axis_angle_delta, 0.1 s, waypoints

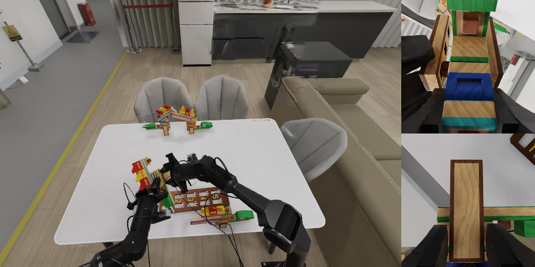R 306 139 281, 30 66 -69, -68 -35 -64, 31. L 274 190 287, 98 -2 -21, -8 90 -42, 31. Camera -68 23 907, 69 -3 -72, -5 -100 0

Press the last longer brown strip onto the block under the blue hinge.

right position: 0.0 0.4 -0.4; rotation: -0.84 -0.52 -0.12 0.7; gripper: 0.1
left position: 0.0 0.0 0.0; rotation: -0.14 0.19 0.97 0.5; gripper: 0.0
